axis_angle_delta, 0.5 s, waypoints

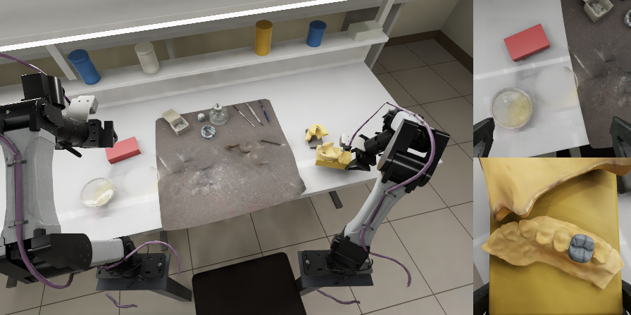R 350 -425 47, 9 45 -89, 97 -23 -1, 70. L 274 358 306, 47 0 -88, 2 -100 0, 90. Camera -150 -22 861, 54 1 -84, -1 -100 -2

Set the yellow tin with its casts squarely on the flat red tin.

right position: -0.7 19.7 2.2; rotation: 0.05 -0.04 -1.00 35.7; gripper: 2.8
